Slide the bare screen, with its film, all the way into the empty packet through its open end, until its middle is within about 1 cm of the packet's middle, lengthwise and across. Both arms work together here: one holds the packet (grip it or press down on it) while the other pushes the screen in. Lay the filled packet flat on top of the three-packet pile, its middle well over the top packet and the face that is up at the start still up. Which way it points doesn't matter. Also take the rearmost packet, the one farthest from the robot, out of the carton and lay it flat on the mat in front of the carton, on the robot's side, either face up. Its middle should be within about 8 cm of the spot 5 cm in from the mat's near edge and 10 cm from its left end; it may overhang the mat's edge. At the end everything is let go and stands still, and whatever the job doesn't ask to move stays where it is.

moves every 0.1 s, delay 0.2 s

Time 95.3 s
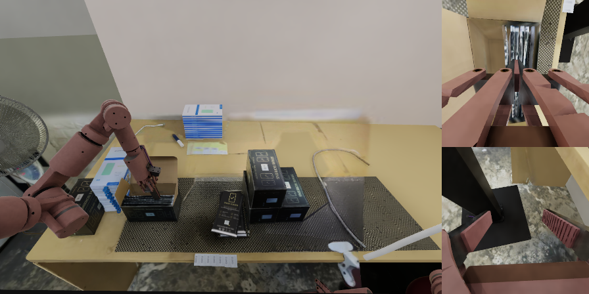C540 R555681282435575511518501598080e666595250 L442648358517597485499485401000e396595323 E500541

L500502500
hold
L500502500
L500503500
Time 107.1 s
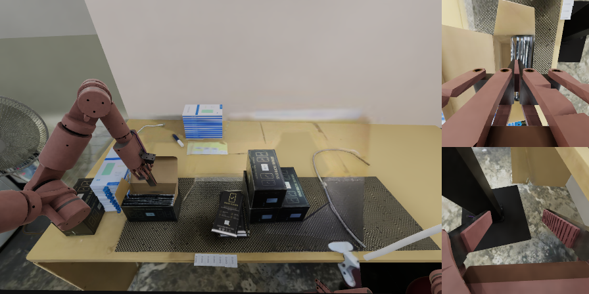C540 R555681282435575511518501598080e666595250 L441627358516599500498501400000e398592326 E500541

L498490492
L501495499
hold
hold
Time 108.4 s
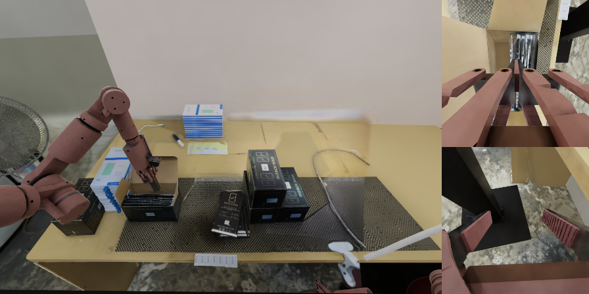C540 R555681282435575511518501598080e666595250 L443641362517597484499484401000e397588328 E500541

hold
hold
hold
L499501498
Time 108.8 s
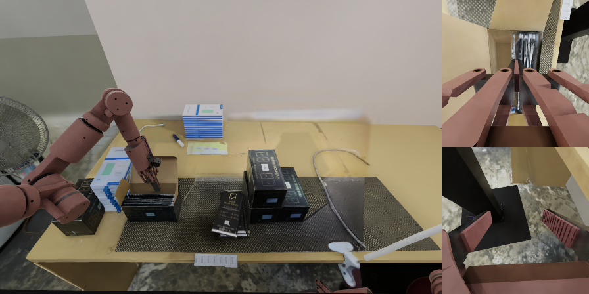C540 R555681282435575511518501598080e666595250 L443641363518597484499484401000e397589327 E500541

L500503496
L500507494
L500509491501500501500
L500510490
L500510490
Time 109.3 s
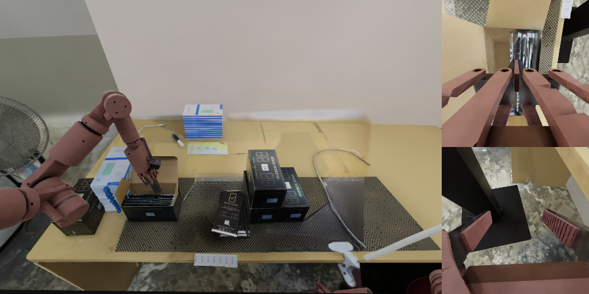C540 R555681282435575511518501598080e666595250 L442644361517597485499485401000e396591326 E500541

L500507493
L500505496
L500502498
hold
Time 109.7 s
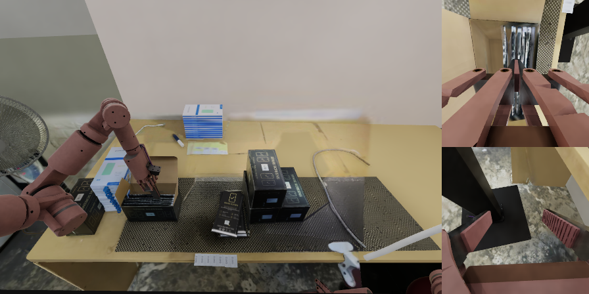C540 R555681282435575511518501598080e666595250 L442647358516598485499486401000e396594324 E500541

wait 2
L500501500
L500502500
hold
L500502500
L500503500
hold
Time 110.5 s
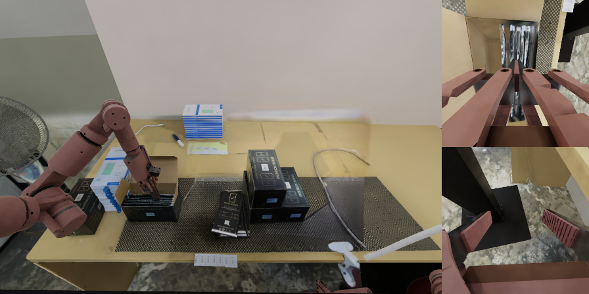C540 R555681282435575511518501598080e666595250 L442647358516598485499485401000e395595323 E500541

L500502500
L499502500
hold
L500502500
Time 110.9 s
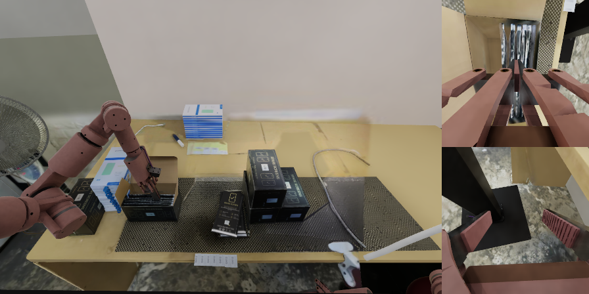C540 R555681282435575511518501598080e666595250 L442648357516598485499485401000e395595323 E500541

L500503500
hold
hold
hold
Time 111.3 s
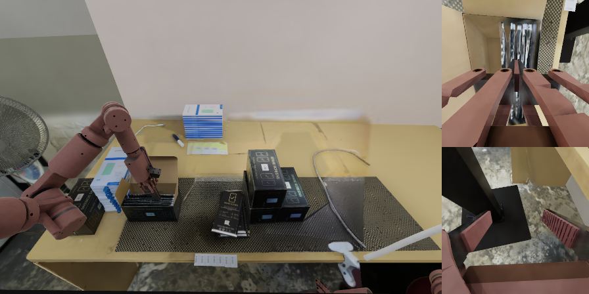C540 R555681282435575511518501598080e666595250 L442649357516598485499485401000e395596323 E500541

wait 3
L500500499
L500501497
L500501497
L500501497
L500501498
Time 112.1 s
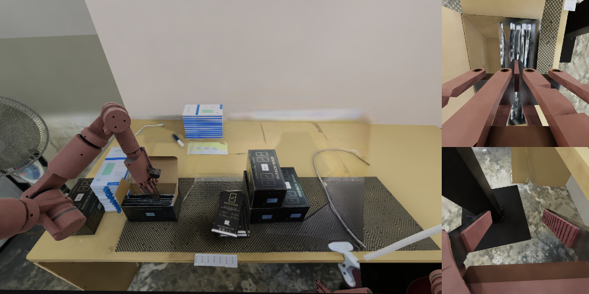C540 R555681282435575511518501598080e666595250 L442649357517598486499486401000e395596323 E500541

hold
L500499499
L500498500
L500495500
L500491500
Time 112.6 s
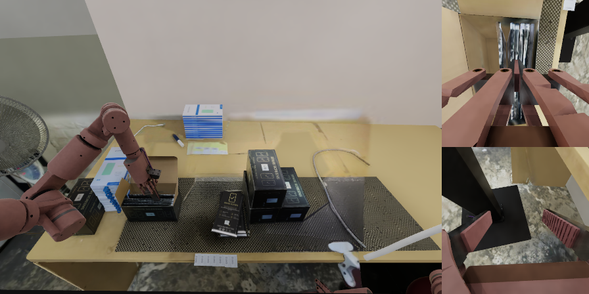C540 R555681282435575511518501598080e666595250 L442649356516598486499486401000e395596323 E500541

L500494500
hold
hold
hold
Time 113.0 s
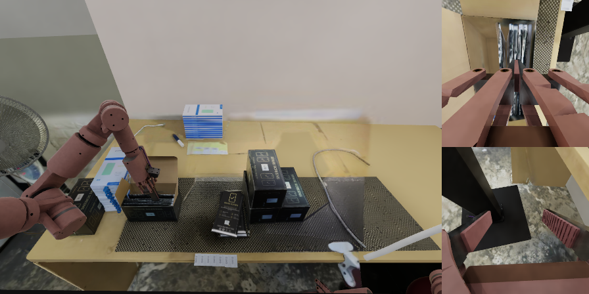C540 R555681282435575511518501598080e666595250 L441647356516598486499486401000e395595323 E500541

L500501503
L500501506
L501500510
L501501514
L500501512
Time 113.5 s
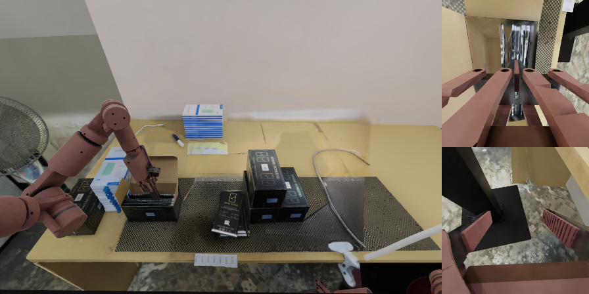C540 R555681282435575511518501598080e666595250 L442647359516598485499485401000e396594324 E500541

L500500509
L500500504
hold
hold
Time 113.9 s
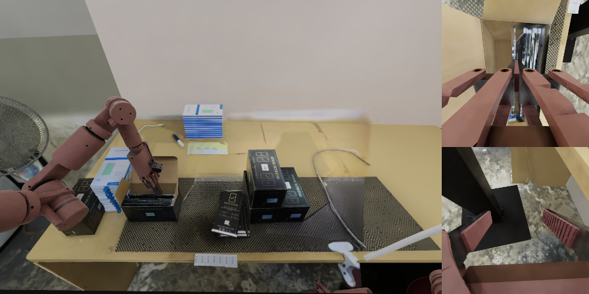C540 R555681282435575511518501598080e666595250 L442647362516598485499485401000e397592326 E500541

hold
L500501500
L500502500
hold
L500502500
L500502500
hold
L500502500
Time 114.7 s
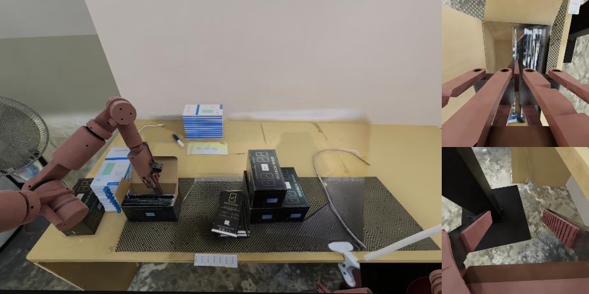C540 R555681282435575511518501598080e666595250 L443648362517598485499485401000e397592326 E500541

L500503500
hold
L500501500
L500502500
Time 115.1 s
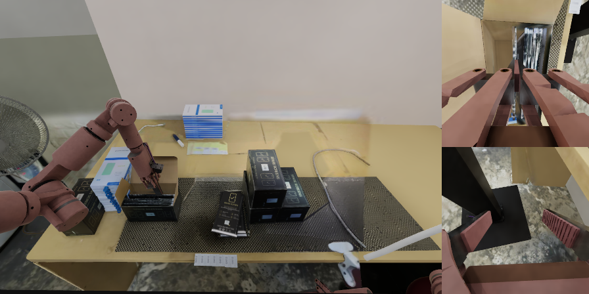C540 R555681282435575511518501598080e666595250 L443648362517597485499485401000e397592326 E500541

hold
L500502500
L500503500
L500500500
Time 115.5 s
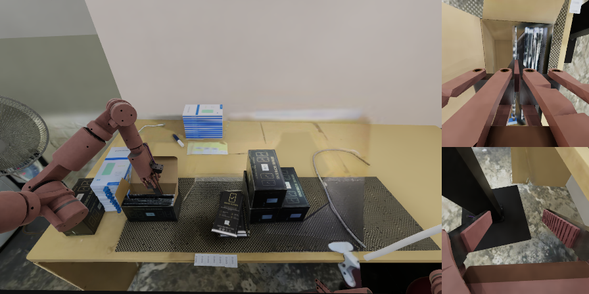C540 R555681282435575511518501598080e666595250 L443649362517597485499485401000e397592325 E500541

L500500500
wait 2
L500501501
L500502502
L500502502
L500502502
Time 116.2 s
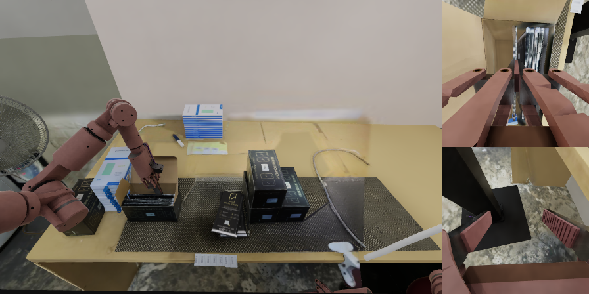C540 R555681282435575511518501598080e666595250 L443649363517597486499486401000e397592326 E500541

hold
hold
L499497500
L499494500
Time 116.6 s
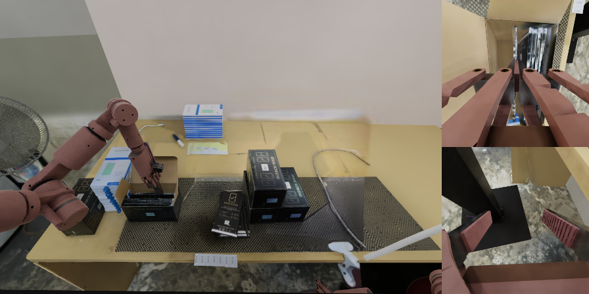C540 R555681282435575511518501598080e666595250 L443649364517598486499486401000e397591326 E500541

L500496501500500500516
L501499503500500500516
L500500502500500500514
hold
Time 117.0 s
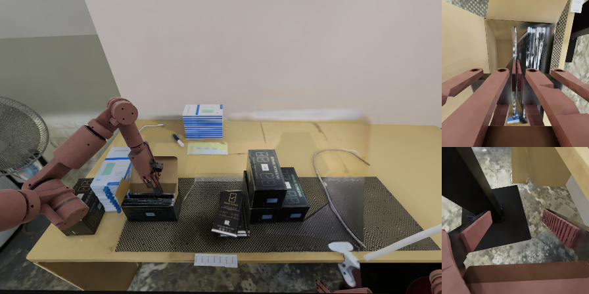C540 R555681282435575511518501598080e666595250 L442648364516598485499485401015e397591326 E500541

hold
hold
L501500501501500500500
L501501501502500499500
hold
